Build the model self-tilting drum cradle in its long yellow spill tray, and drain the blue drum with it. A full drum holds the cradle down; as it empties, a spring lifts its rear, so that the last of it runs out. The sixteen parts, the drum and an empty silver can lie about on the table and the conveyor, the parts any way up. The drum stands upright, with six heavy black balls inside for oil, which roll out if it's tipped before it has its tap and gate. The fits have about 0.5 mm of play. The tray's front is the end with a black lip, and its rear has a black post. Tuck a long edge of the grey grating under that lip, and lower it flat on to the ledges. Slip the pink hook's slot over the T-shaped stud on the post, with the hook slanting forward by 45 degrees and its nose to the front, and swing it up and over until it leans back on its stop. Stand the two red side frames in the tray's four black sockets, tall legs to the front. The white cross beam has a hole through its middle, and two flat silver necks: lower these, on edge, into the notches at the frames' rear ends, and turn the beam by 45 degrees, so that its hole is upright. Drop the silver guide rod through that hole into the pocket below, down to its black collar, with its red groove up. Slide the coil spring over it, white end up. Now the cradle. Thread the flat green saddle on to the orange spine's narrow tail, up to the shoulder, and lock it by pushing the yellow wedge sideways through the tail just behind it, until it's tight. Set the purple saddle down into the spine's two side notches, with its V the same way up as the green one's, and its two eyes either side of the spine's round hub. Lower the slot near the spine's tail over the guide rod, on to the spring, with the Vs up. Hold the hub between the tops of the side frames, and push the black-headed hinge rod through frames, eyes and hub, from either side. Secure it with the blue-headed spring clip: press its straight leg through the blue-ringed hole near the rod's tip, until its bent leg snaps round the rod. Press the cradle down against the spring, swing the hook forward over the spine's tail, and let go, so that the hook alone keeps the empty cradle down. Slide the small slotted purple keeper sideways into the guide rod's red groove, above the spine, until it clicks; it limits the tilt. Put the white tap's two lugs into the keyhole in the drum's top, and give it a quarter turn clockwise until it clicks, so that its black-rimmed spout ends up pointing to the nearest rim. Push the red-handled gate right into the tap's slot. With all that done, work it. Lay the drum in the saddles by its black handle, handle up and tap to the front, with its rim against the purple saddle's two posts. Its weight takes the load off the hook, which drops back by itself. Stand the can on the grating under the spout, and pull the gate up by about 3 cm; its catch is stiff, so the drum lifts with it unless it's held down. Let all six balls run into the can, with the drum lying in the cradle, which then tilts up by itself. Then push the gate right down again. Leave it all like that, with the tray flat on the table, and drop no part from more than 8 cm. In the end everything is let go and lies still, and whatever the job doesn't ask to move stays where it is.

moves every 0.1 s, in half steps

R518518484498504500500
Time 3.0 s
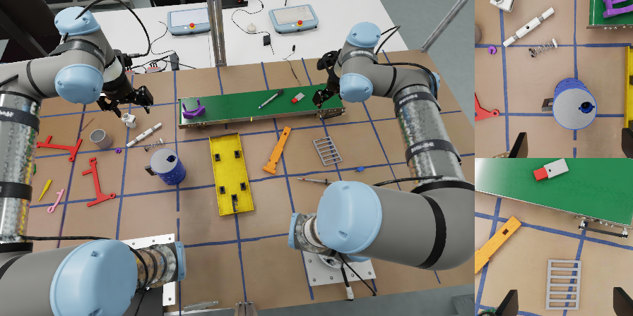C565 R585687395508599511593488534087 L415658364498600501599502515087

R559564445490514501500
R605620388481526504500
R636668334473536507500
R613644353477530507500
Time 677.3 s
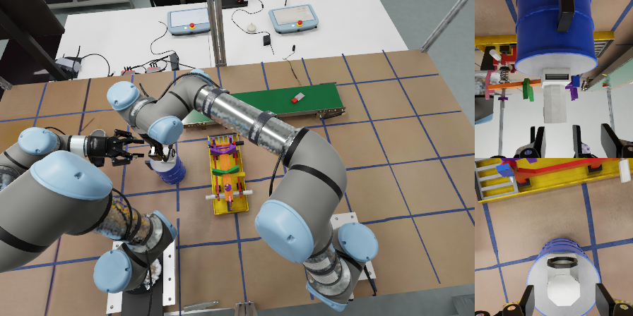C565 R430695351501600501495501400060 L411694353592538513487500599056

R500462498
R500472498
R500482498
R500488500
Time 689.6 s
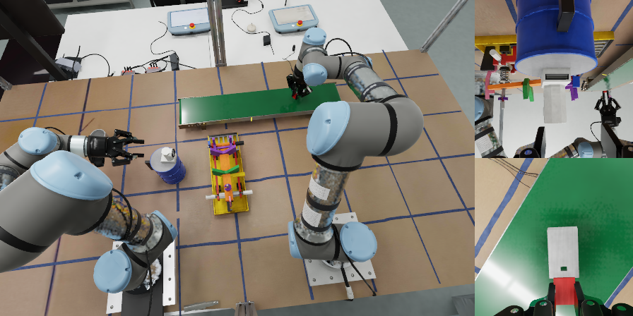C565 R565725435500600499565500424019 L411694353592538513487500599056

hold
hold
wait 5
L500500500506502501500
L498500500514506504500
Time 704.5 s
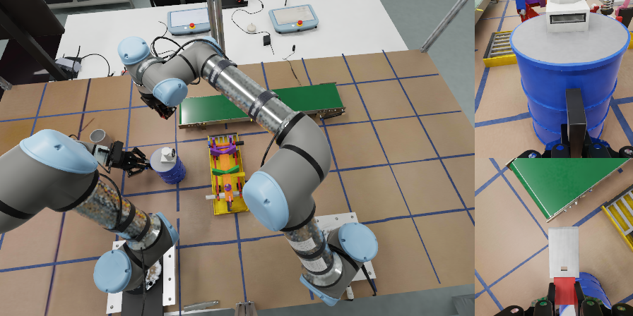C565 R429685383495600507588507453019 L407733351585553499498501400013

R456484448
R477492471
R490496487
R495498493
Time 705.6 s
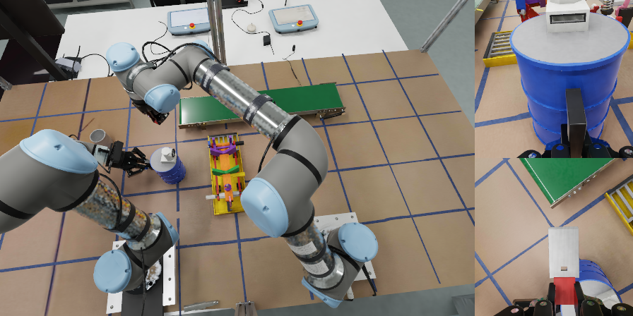C565 R423683376495600507589508454019 L407733351585553499498501400013

R494502497498506500490
R487508492498514500490
R479516487496524500490
R470526480494534499490
R463534473494542499490
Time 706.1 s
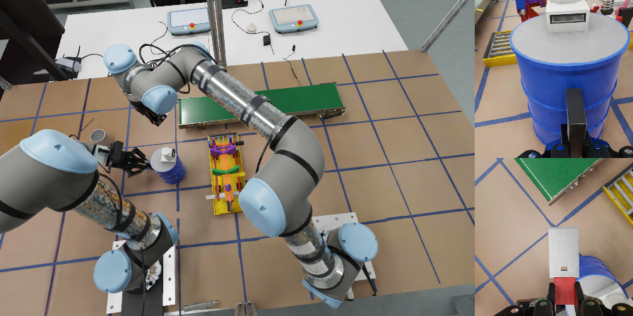C565 R421685375495600506584507447019 L407733351585553499498501400013

R458540467492552499490
R453546460492558499490
R449552455492566499490
R446556451492570497490
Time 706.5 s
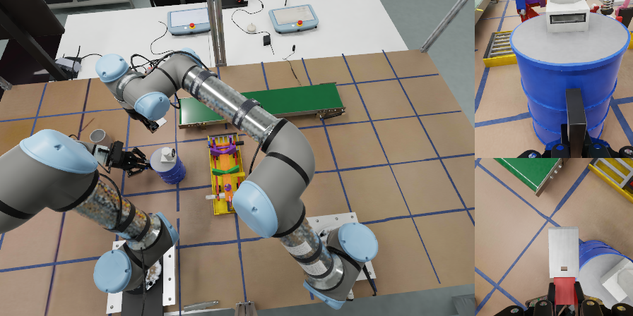C565 R416690370496600504569505428019 L407733351585553499498501400013

R444560449492574497490
R442562446494576497490
R442562444494576497490
R445562443495574495490
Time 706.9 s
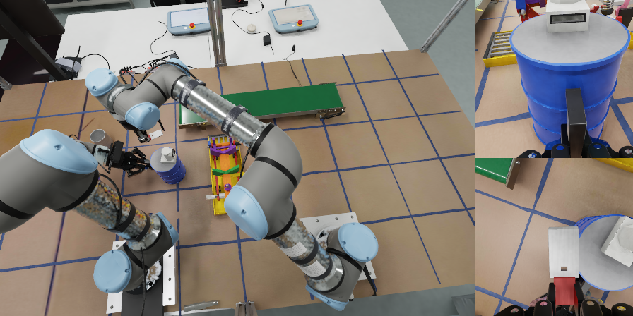C565 R409697364499600502544503410019 L407733351585553499498501400013

R449560443497572496490
R452558446497568496490
R458554448497564496490
R462550453499556496490
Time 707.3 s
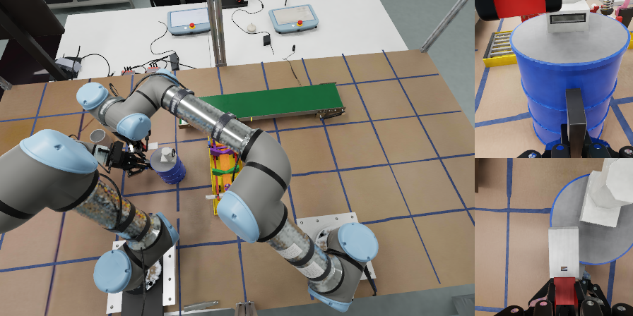C565 R404703358500600501520501402019 L407733351585553499498501400013

R469544460499548496490
R474536467499540496490
R481526475498528498490
R488518484500518498490
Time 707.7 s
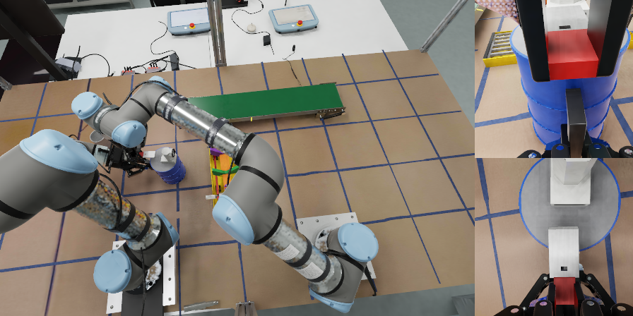C565 R400708354502600500499500400019 L407733351585553499498501400013

R493512491500510500490
R497508496
R498506498
R498504498
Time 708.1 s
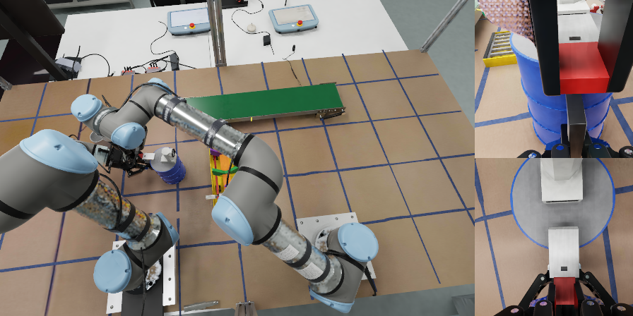C565 R399709353502600500496500400019 L407733351585553499498501400013

hold
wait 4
R504502500
R508504501
R512506501
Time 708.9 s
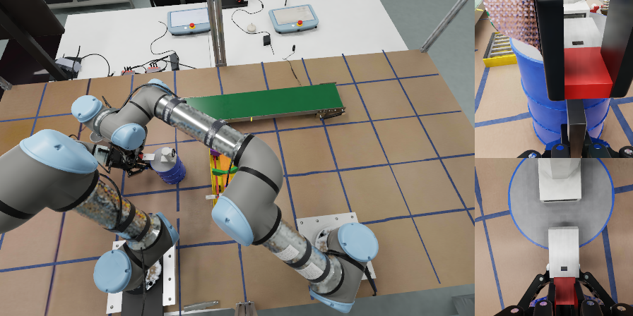C565 R399710352502600500496500400019 L407733351585553499498501400013

R514504502
R514502502
R514502502
R512502501
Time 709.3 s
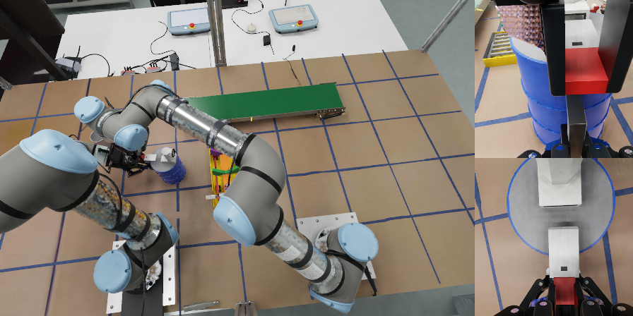C565 R401710352502600500496500400019 L407733351585553499498501400013

R512502501
R510502501
R510502503
R510502503
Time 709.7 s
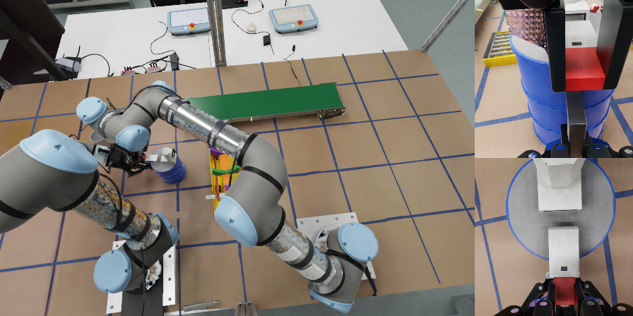C565 R402711352502600500496500400019 L407733351585553499498501400013

R510502503
R510502501
R508500501
R508500501500500498490
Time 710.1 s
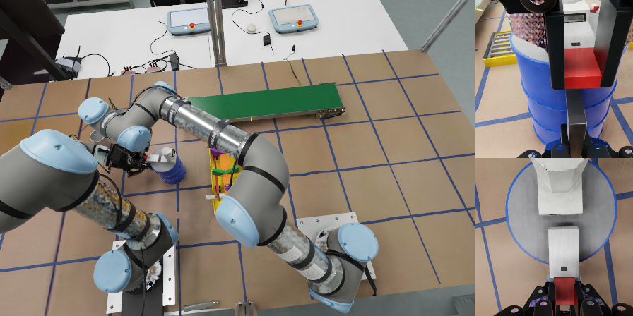C565 R403712352502600500496500400019 L407733351585553499498501400013

R508500501
R510502503
R510502501
R508502503
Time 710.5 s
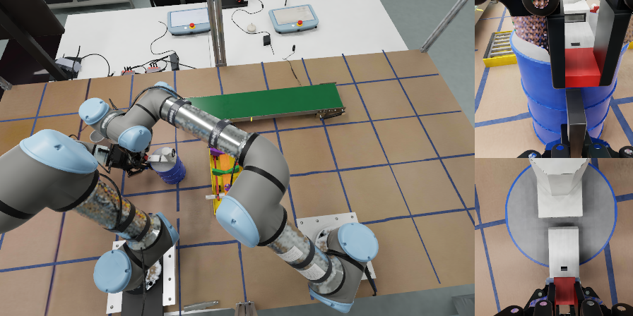C565 R404712352503600500496500400019 L407733351585553499498501400013

R506498503
R504498502
R504496502
R504496502
R502496502
hold
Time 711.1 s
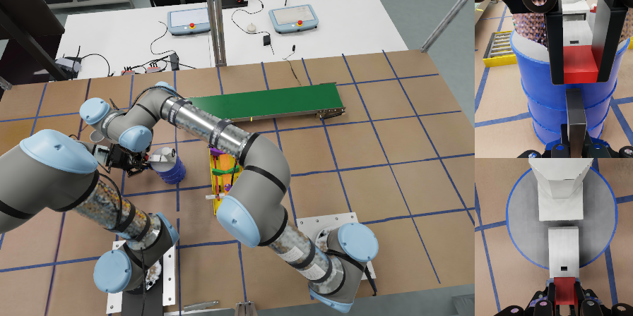C565 R404712352503600500496500400019 L407733351585553499498501400013

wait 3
R502500500
R506500501
R508500501
R510502499
R508502499
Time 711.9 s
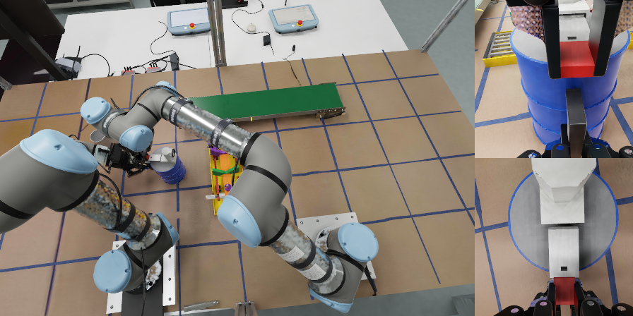C565 R405712352503600500496500400019 L407733351585553499498501400013

R508502499
R506502499
R506502499
R506502499
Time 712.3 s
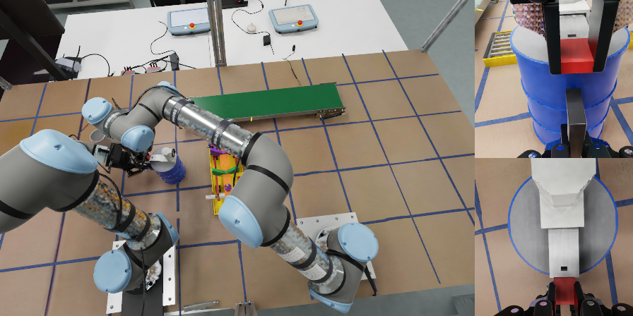C565 R406712352503600500496500400019 L407733351585553499498501400013

R508502499
R508502501
R508502501
R508502501
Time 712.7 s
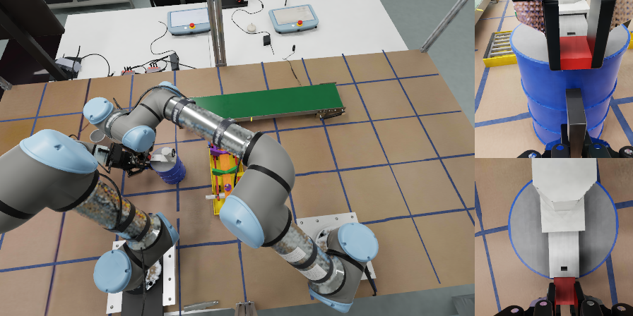C565 R407712352503600500496500400019 L407733351585553499498501400013

R508502499
R508502499
R508502499
R506502499
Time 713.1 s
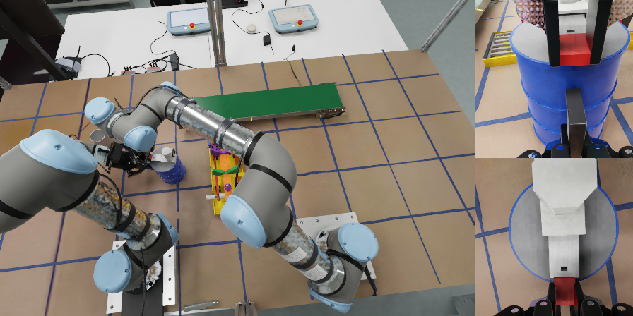C565 R408712352503600500496500400019 L407733351585553499498501400013

R506502499
R504502499
hold
hold
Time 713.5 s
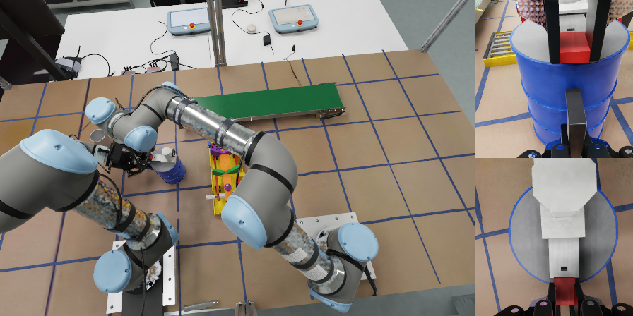C565 R408712352503600500496500400019 L407733351585553499498501400013

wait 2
R506502501
R510502499
R516502500
R520500499500498500490
R522500499
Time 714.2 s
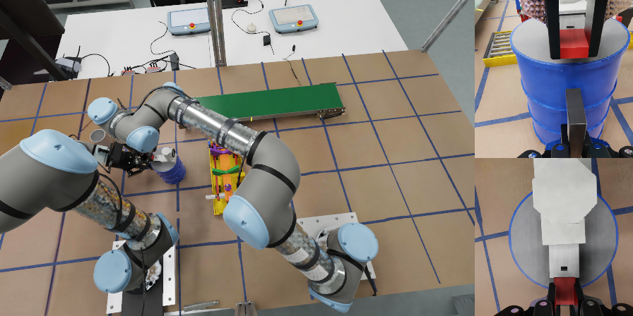C565 R410712352503600500496500400019 L407733351585553499498501400013

R522500499
R518500500
R516500500
R514500500
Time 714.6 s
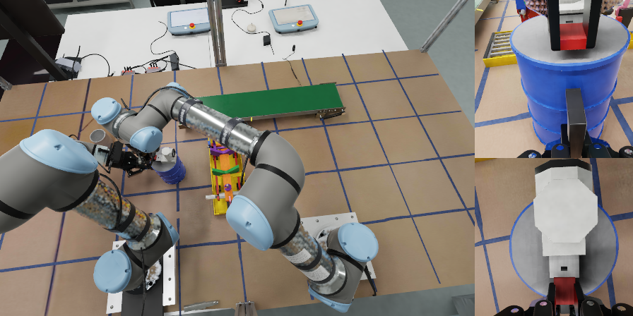C565 R412712352503600500497500400019 L407733351585553499498501400013

R514500500
R514500500
R514500500
R512500500
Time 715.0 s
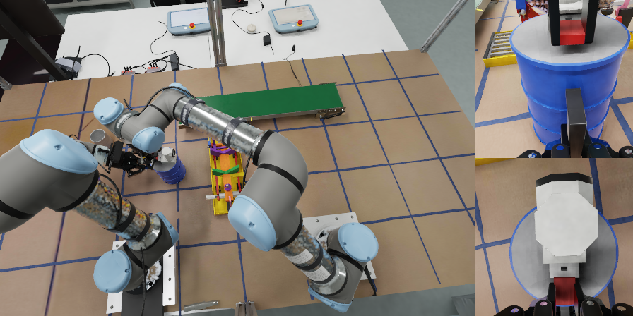C565 R414712352503600500497500400019 L407733351585553499498501400013

R510500499
R508500499
R508500499
R508500499
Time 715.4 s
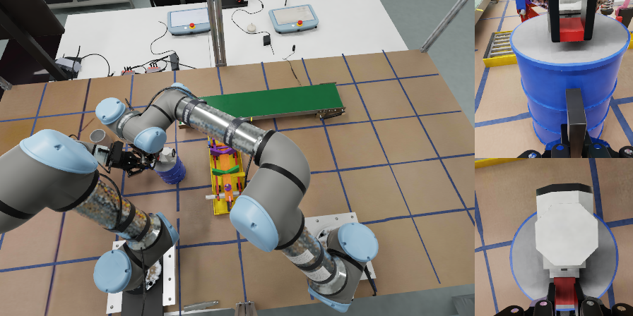C565 R415712352503600500497500400019 L407733351585553499498501400013

R508500499
R508500499
R506500501
R506500501
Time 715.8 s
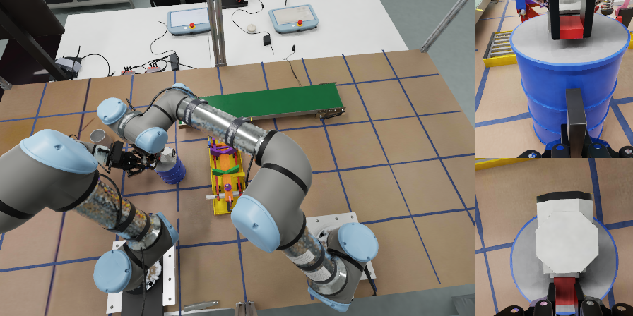C565 R416712352503600500497500400019 L407733351585553499498501400013

R506500501
R504500500
R506500501
R506500501
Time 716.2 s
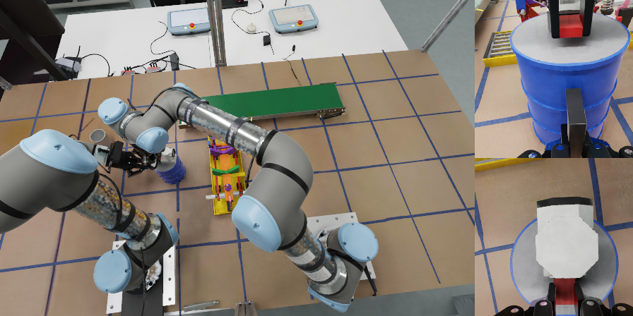C565 R417712352503600500497500400019 L407733351585553499498501400013

R506500501
R506500499
R504500500
R504500499
